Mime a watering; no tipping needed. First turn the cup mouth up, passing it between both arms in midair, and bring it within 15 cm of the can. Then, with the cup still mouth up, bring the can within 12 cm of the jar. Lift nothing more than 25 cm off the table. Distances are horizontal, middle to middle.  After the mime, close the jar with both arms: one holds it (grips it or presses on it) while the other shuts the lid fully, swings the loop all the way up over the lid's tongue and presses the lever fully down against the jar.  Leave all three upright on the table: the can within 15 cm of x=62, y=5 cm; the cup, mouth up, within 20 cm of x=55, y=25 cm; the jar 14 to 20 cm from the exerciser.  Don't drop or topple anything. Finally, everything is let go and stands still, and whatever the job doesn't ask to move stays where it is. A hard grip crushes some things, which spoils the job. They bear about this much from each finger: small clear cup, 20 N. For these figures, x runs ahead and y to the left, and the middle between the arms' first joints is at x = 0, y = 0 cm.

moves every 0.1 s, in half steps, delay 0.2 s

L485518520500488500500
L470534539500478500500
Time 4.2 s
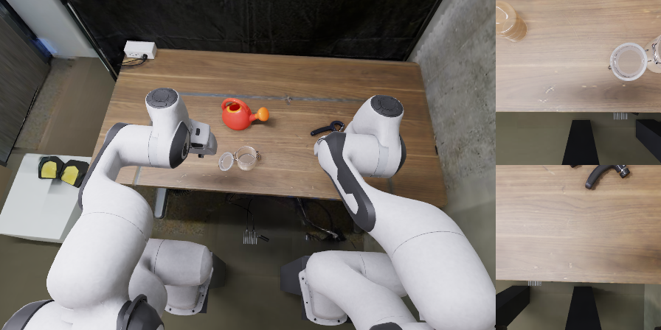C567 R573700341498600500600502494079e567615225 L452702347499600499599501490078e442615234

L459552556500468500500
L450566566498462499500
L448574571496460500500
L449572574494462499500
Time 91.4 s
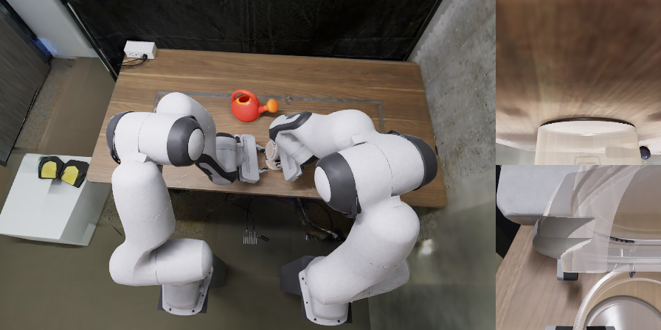C567 R529760363452587487486507599006e559622301 L518765371590543507492500600076e449635327

R503502499 L514502504
R503502499 L522502505
R503502499 L527502507
R503502499 L522504505
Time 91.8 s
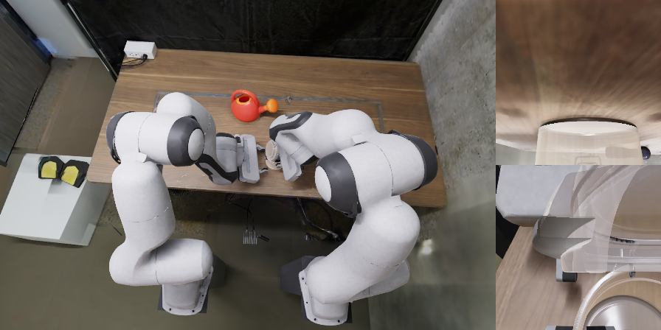C567 R529760363451586487486507599006e559622301 L519765371590543508492499600076e449636327

R503502499 L520504504
R503502499 L517504505
R503502499 L519504506
R503502499 L519502506
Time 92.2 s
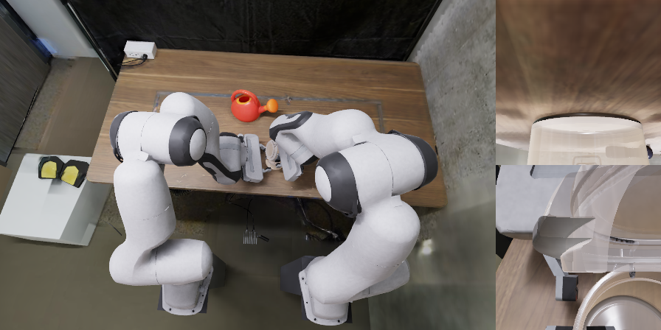C567 R529760363451586487486507599006e559622301 L523765371590543507492499600076e451637328

R503502499 L522502505
L516502503
L513502501
L507502499
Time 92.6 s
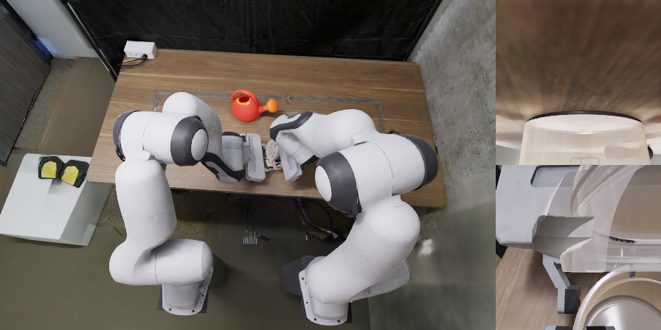C567 R529760363451586488486506599006e559622301 L525765372590543508492499600077e451637328

L505502498
L505500498
L505500498
L505500498
L505500498
L505500498
L503500497
L503500497498502499494
L503500497498502499494
L503500497498502499495
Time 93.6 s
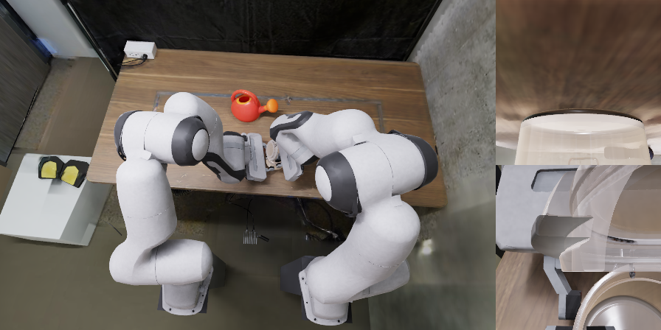C567 R529760363451586488486506599006e559622301 L525766373590543508492499600076e452638329

L503500497498502499495
L503500497
L503500497498502499506
L503500497
L503500497
L503500497
L503500497
L503500497
L503500497
L502500496
R499502497498500499519 L501508498
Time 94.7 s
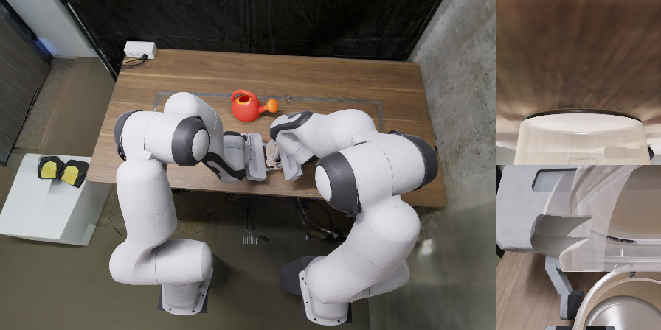C567 R529760363451586488487506599006e559622301 L525766373590543508492499600075e452638329

R499502497498500499519 L500514500
R503472497500504500516 L500516500
R507438503501506503500 L496520500
R512408507503508503500 L488522502
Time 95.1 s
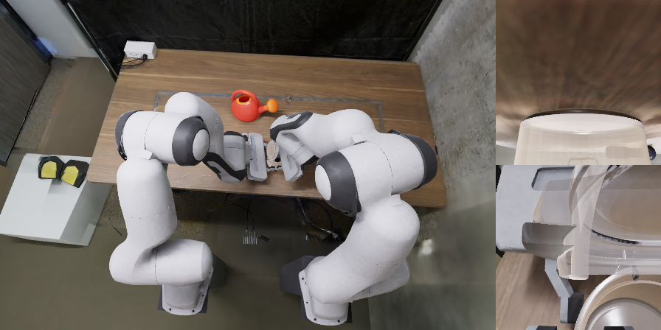C567 R529761362451586487487507599025e559621301 L527766373590542507493499600075e452638329

R518384514505508513496 L485522500
R525368517507508520500 L483522499
R531368515508508523500 L483522499
R525364524508506527500 L482522497
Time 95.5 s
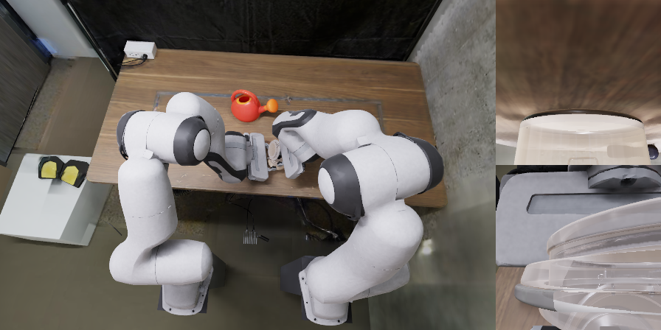C567 R531751366446584490490505599015e562618296 L528766373591541507493500600075e453639329

R514366523506504531500 L482522497
R503374523506502533500 L482522497
R476396520505500530496 L482522497
R456420516503500528500 L482522497
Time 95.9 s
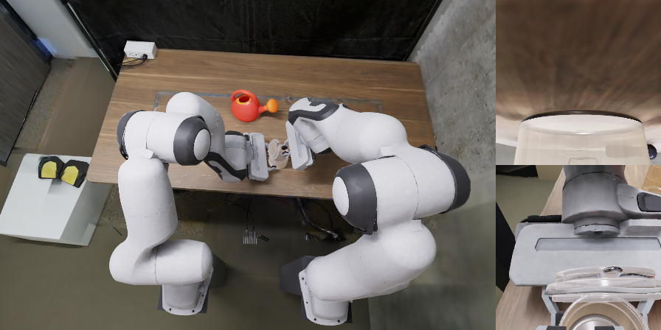C567 R534738369436577494492502600015e565615290 L528766373591541507493500600075e453639329

R444440509501498522500 L482522497
R445456501502498516505 L482522497
R451466499502498512500 L482522497
R458472497501498509500 L482522497
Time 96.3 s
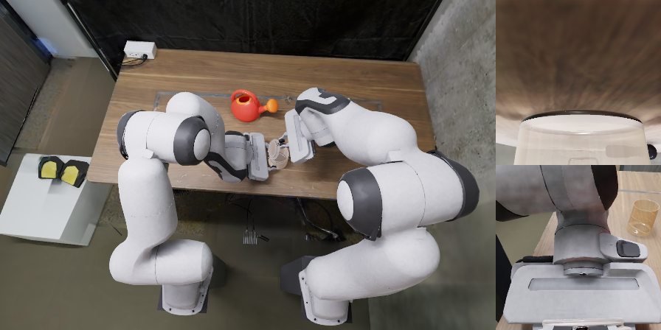C567 R528731371428569495493501600009e566614287 L528766373591541507493500600075e453639329

R466476499501498509500 L482522497
R470478500501498507500 L482522497
R473480502501498507500 L482522497
R473482502501498507500 L482522497
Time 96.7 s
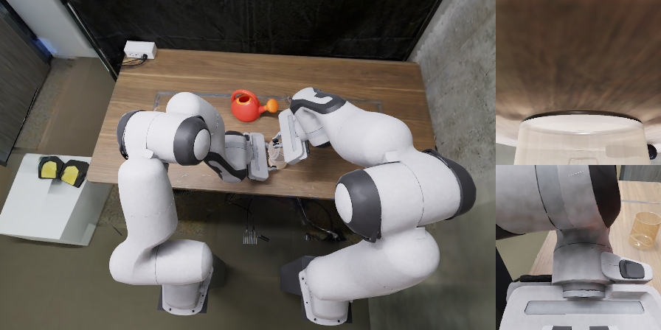C567 R523730371426567495493501600009e565614287 L528766373591541507493500600075e453639329

R473484502501498507500 L482522497
R478484501502498505500 L482522497
R482484501 L482522497
R488482503 L482522497
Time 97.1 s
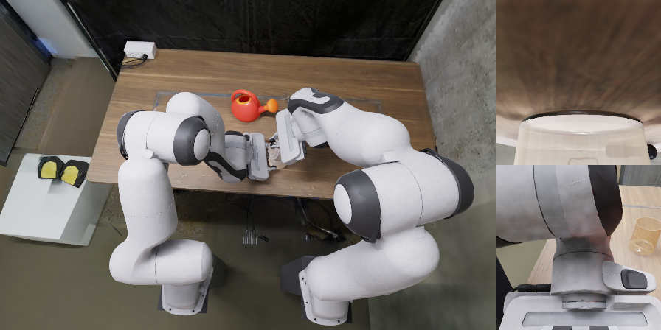C567 R520730370425566495493501600009e564614287 L528766373591541507493500600075e453639329

R490482504 L482522497
R491482505 L482522497
R491482505 L482522497
R491482505 L482522497
R491482505 L482522497
R492482503 L482522497
R495484502 L482522497
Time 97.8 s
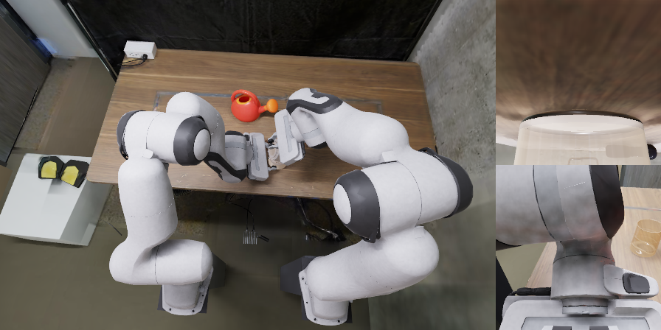C567 R519729371425566495493500600009e564614287 L528766373591541507493500600075e453639329

R498488499 L482522497
R501490498 L482522497
R502490496 L482522497
R502490496 L482522497
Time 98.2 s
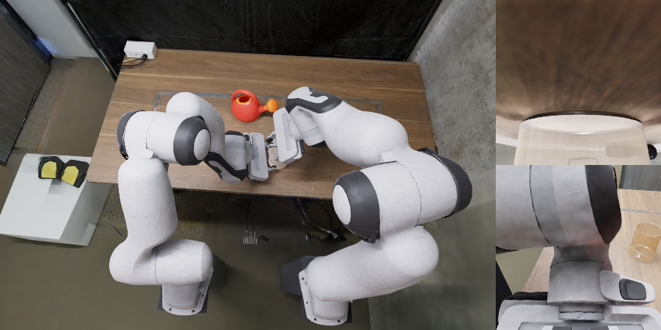C567 R518729371424565495492499600009e564614287 L528766373591541507493500600075e453639329

R502492496 L482522497
R503492497 L482522497
R503492497 L482522497
R503492497 L482522497
R503492497 L482522497
R503492497 L482522497
R502492496 L482522497
R501492498 L482522497
R499492497 L482522497
R499494497 L482522497
R500494496 L482522497
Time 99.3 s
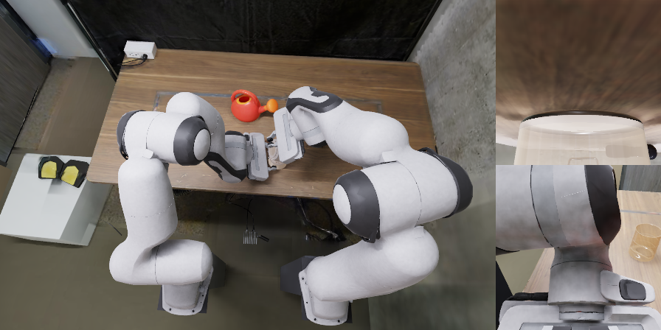C567 R519728371424565495492499600009e564615288 L528766373591541507493500600075e453639329

R500494496 L482522497
R515518500 L482522497
R530544502 L482522497
R553558503 L482522497
R571568502 L482522497
R575578503 L482522497
R568578503 L482522497
R549564503 L482522497
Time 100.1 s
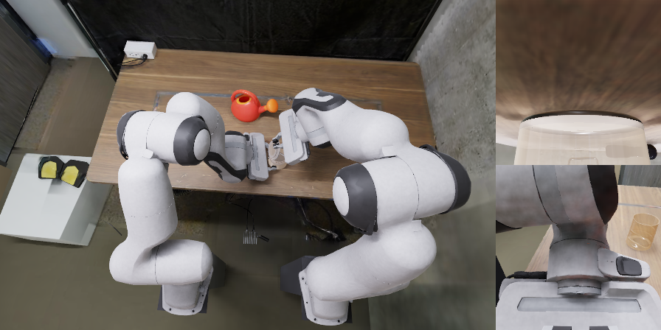C567 R527735372424565496493498600009e565616292 L528766373591541507493500600075e453639329

R529560504 L482522497
R515554506 L482522497
R508552508 L482522497
R507544509 L482522497
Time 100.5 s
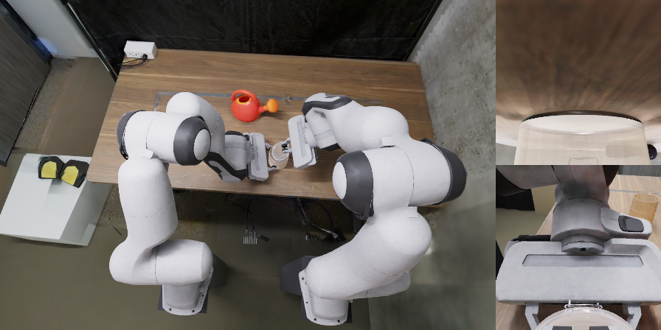C567 R534743371424565495493499600009e567619297 L528766373591541507493500600075e453639329

R507542509 L482522497
R505538509 L482522497
R505536509 L482522497
R503534508 L482522497
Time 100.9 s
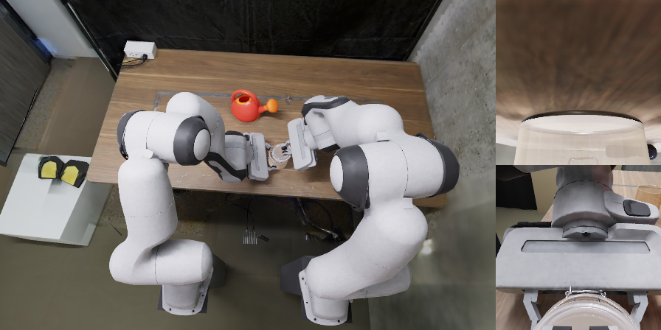C567 R534748371424565494492499600009e566621301 L528766373591541507493500600075e453639329

R505534509 L482522497
R505536509 L482522497
R505532509 L482522497
R503526508 L482522497
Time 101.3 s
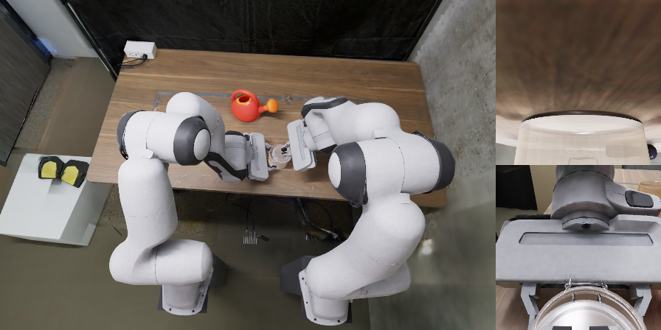C567 R534750371424564494492500600009e566622303 L528766373591541507493500600075e453639329

R503520508 L482522497
R503518508 L482522497
R503518508 L482522497
R503518508 L482522497
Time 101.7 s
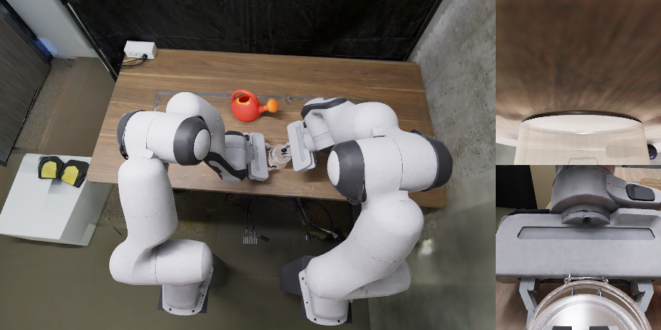C567 R534751371424564494492500600009e566623304 L528766373591541507493500600075e453639329

R503518508 L482522497
R503518508 L482522497
R503518508 L482522497
R528488510 L482522497
R554460512500500500500 L482522497
R578470511498500504500 L482522497
R594482503496498509500 L482522497
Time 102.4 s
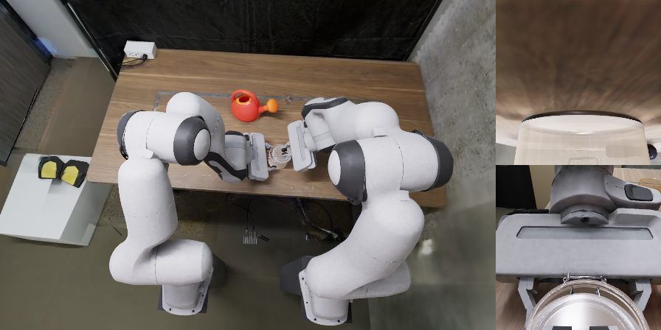C567 R536751373423564496493499600009e568623304 L528766373591541507493500600075e453639329

R590496497495496511500 L482522497
R573530492496494516500 L482522497
R555560493495492517500 L482522497
R537572494495492517500 L482522497
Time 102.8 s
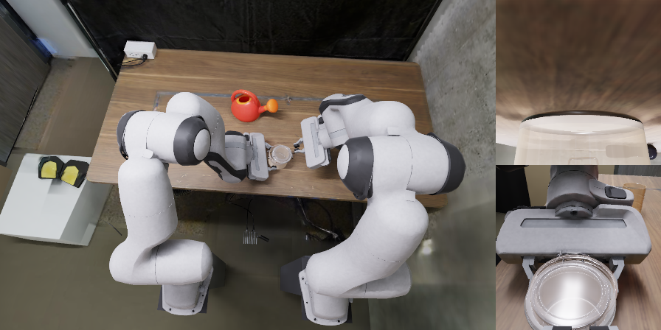C567 R549749375420560498496498600009e573625306 L528766373591541507493500600075e453639329

R519580495493492517500 L482522497
R507574499494492515500 L482522497
R499564502496494514500 L482522497
R494550504497496512500 L482522497
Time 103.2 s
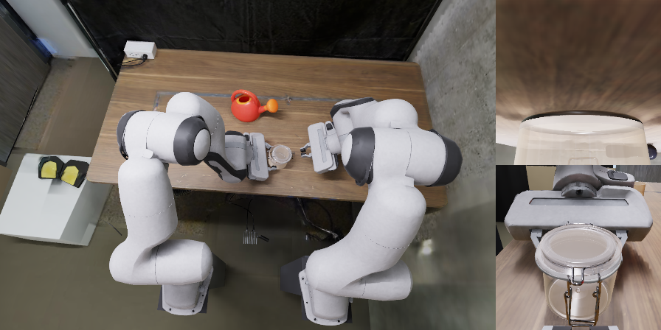C567 R554760373416554495494499600009e577632314 L528766373591541507493500600075e453639329

R494536504497498512500 L482522497
R494520504498498510500 L482522497
R492512503499498508500 L482522497
R488506503 L482522497
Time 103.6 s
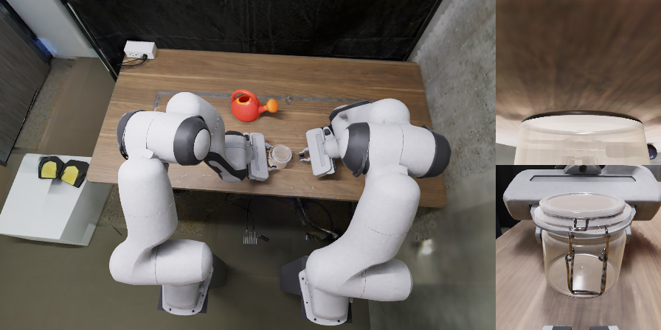C567 R554768373414550494493500600009e579638320 L528766373591541507493500600075e453639329

R484506502 L482522497
R483506499 L482522497
R483510499 L482522497
R486510498 L482522497
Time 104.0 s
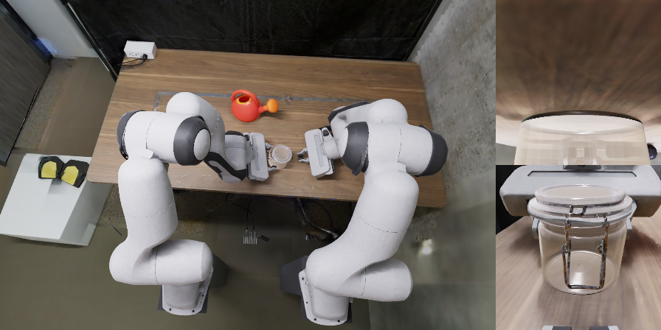C567 R553769374413549493492500600009e579640321 L528766373591541507493500600075e453639329

R489508500 L482522497
R494504499 L482522497
R496502500 L482522497
L482522497
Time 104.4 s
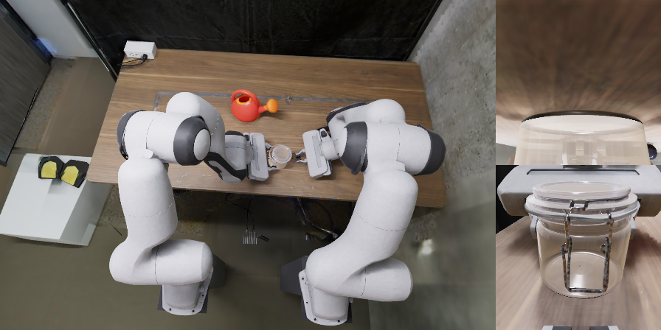C567 R551770373412548493492500600009e579641322 L528766373591541507493500600075e453639329

L482522497
L482522497
L482522497
L482522497
L482522497
L482522497
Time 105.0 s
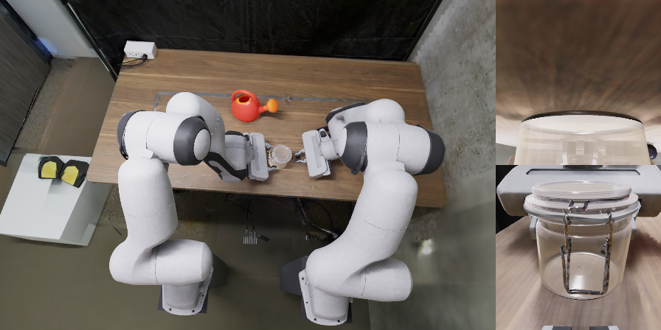C567 R551770374412548493492500600009e579641322 L528766373591541507493500600075e453639329

L482522497
R494502499 L482522497
R486504498 L482522497
R477504499 L482522497
R473504497 L482522497
R473502497 L482522497
R476500496 L482522497
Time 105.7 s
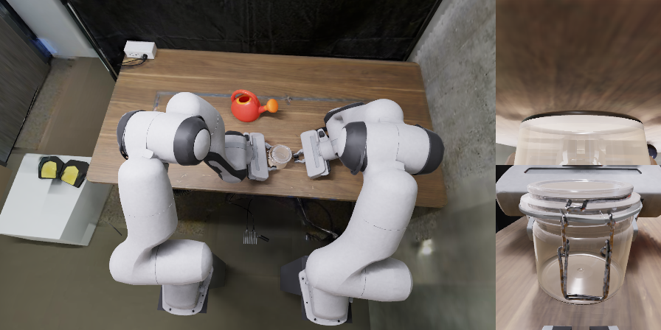C567 R548771374412547493492499600009e579642322 L528766373591541507493500600075e453639329

R481500494 L482522497
R481500494 L482522497
R480500491 L482522497
R480500491 L482522497
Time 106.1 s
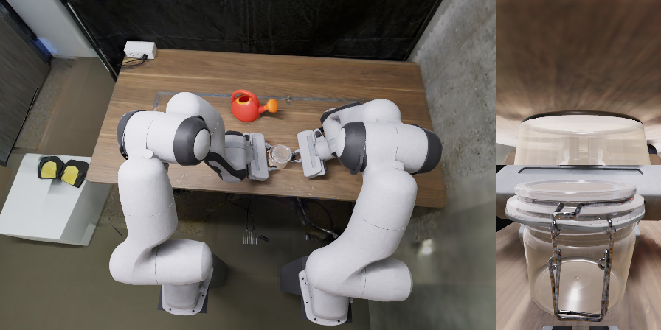C567 R545771374412547493492499600009e578642323 L528766373591541507493500600075e453639329

R485498489 L482522497
R489498489 L482522497
R494498489 L482522497
R496498490 L482522497
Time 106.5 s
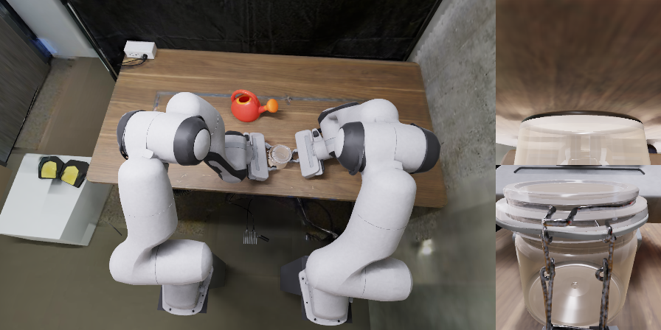C567 R543771374412547493491499600009e577642323 L528766373591541507493500600075e453639329

R496498490 L482522497
R496498490 L482522497
R498496490 L482522497
R501494494 L482522497
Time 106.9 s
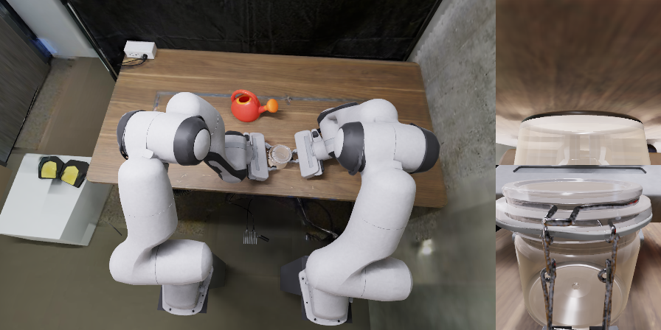C567 R543772374412547493492499600009e577642323 L528766373591541507493500600075e453639329

R502494494 L482522497
R501494494 L482522497
R501494494 L482522497
R501494494 L482522497
R502494494 L482522497
R502494494 L482522497
R502494494 L482522497
R502494496 L482522497
R502494496 L482522497
R502494496 L482522497
R501494498 L482522497
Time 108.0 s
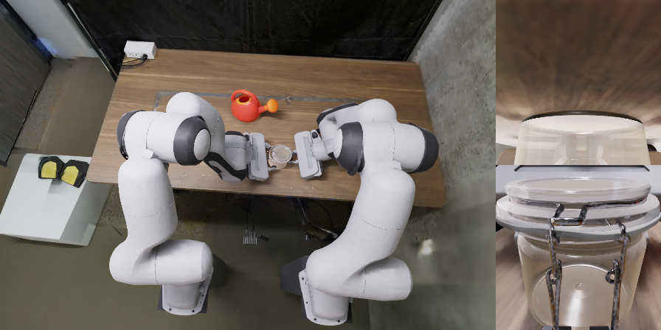C567 R542772373412547493492500600010e576642323 L528766373591541507493500600075e453639329

R503494499 L482522497
R502494501 L482522497
R502494501 L482522497
R502494501 L482522497
R502494501 L482522497
R502494501 L482522497
R502488501 L482522497
R502482501 L482522497
R502484501 L482522497
R500486500 L482522497
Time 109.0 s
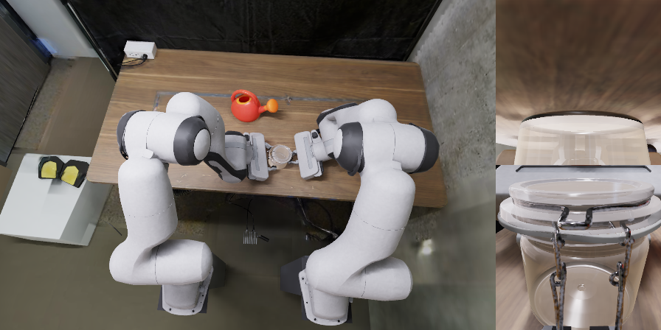C567 R543771373412548493492500600010e576641322 L528766373591541507493500600075e453639329

R498488499 L482522497
R496490500 L482522497
R496490500 L482522497
R496490500 L482522497
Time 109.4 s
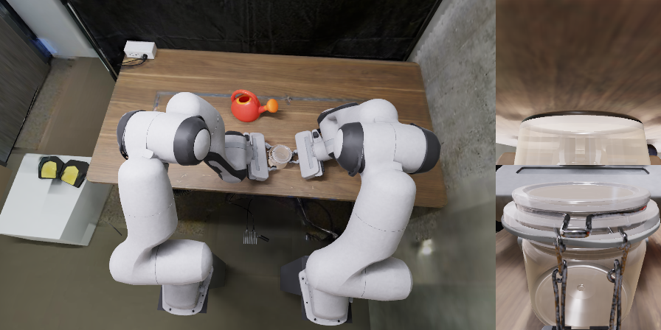C567 R543771373413548494492500600010e576640322 L528766373591541507493500600075e453639329

R496490500 L482522497
R496490500 L482522497
R496490500 L482522497
R496490500 L482522497
R504484500 L482522497
R514480502 L482522497
R523474503 L482522497
R529470504 L482522497
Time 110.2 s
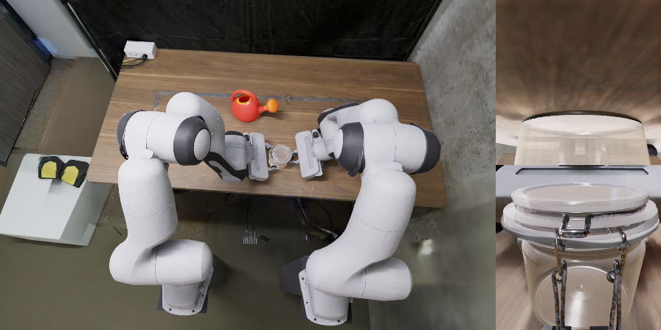C567 R544770373413549494493500600010e576640321 L528766373591541507493500600075e453639329

R528466501 L482522497
R525466502 L482522497
R518464499500498500500 L480522496
R512462498499498497500 L480524496
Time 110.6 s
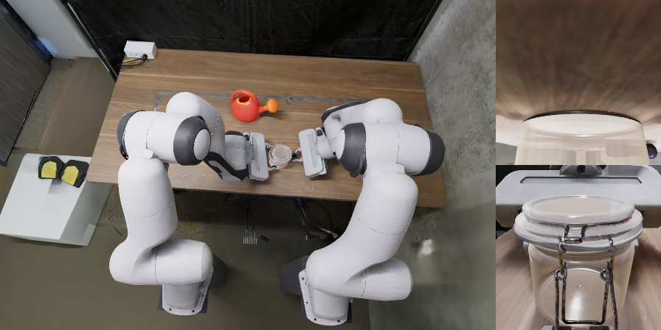C567 R547767374413549494493500600010e577638320 L528765373591541506493500600075e453639329

R505458498501500494500 L478524495
R499456497499498491500 L478526495
R497456497500498489500 L476526494499498506500
R495456496501498487500 L476528494499498506500e494508508
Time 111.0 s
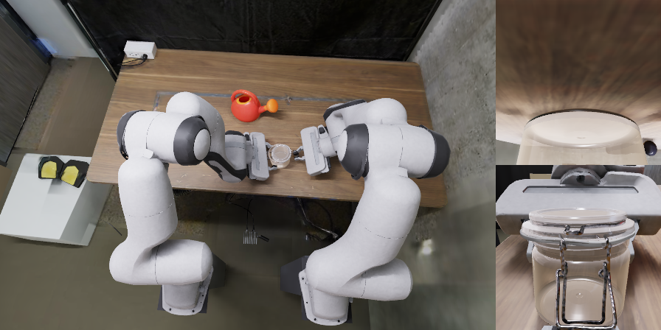C567 R548762374414551494493500600010e576634316 L528765373592540506493500600075e453639329

R495460496501498487500 L474528495501498507500
R495464496501498487500 L475528494501498507500
R498476495499498491500 L476528494499498506500
R502492494499498493500 L476526494501498507500
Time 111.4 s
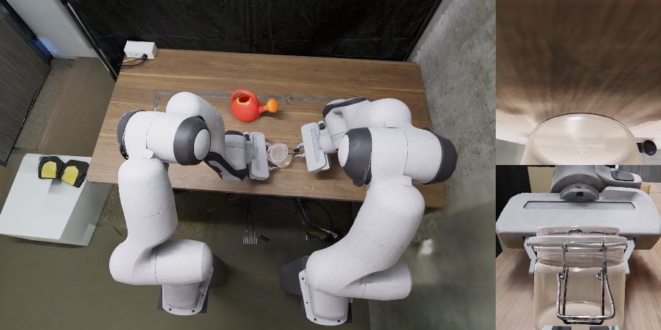C567 R547755374417555495493499600010e575629311 L528765373591540506493500600074e453639329

R509508495499498493500 L476526494501498507500
R513518495498498495500 L476526494501498507500
R515522495498498495500 L476526494501498507500
R514522497498498495500 L476526494501498507500
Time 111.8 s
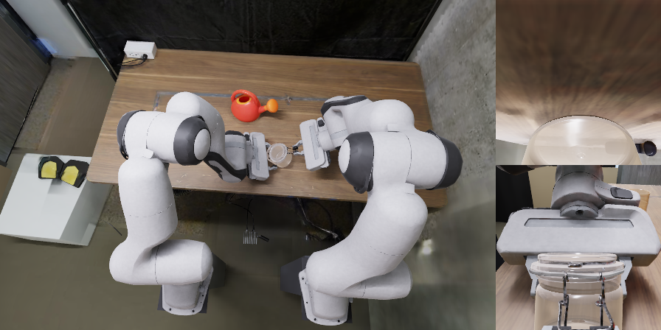C567 R545752374417556495493499600010e573626308 L528765373591540506493500600073e453639330

R515522500498498495500 L476526494501498507500
R515520500500498496500 L476526494501498507500
R515520500500496496500 L476526494501498507500
R515520500500496496500 L476526494501498507500
R515520500500498496500 L476526494501498507500
R514520502 L476526494501498507500
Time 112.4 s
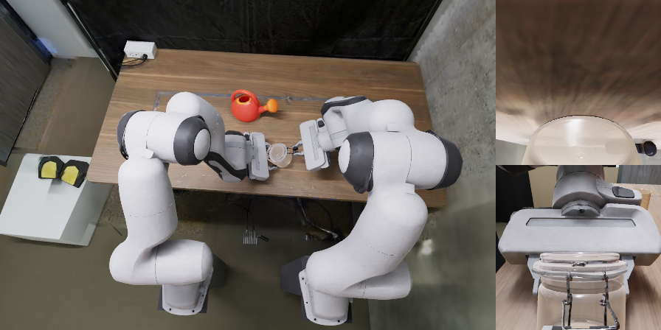C567 R545752373417556495493499600010e573626308 L528765373591540506493500600073e453639330

R514520502 L476526494501498507500
R514520502 L476526494501498507500
R514520502 L476526494501498507500
R514520502 L476526494501498507500
R513520501 L476526494501498507500
R511518500 L476526494501498507500
R508514501 L476526494501498507500
